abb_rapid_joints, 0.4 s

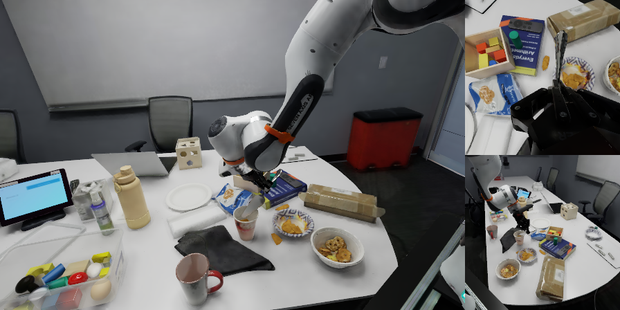R joints 17 32 7 -113 -44 125 -38, 545 125 160, 5 -54 -84, -100 -6 -2, 7. Camera 18 590 630, 77 -48 -42, -56 -83 -7
MoveAbsJ [17.1,31.7,7.2,-113.0,-43.6,124.5,-37.9], vmax, fine, tool0;
g_MoveTo 6.5;

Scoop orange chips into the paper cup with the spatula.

MoveAbsJ [22.6,34.5,5.3,-109.1,-48.0,116.8,-31.9], vmax, fine, tool0;
g_MoveTo 0.3;
